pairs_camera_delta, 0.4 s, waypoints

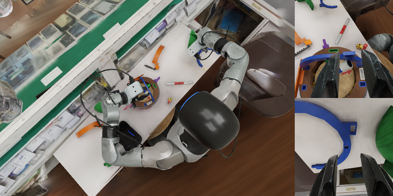R 294 -270 966, 21 7 98, -60 -78 19, 27. L -6 -27 770, 78 -24 57, 42 88 -21, 25. Camera 919, 0 -24 -97

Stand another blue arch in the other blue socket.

R: position x=+11 y=+1 z=+34 rotation rx=-0.1 ry=+0.6 rz=-0.1 grip=+1 | L: position x=+0 y=+0 z=+0 rotation rx=+0.0 ry=+0.0 rz=-0.1 grip=-1
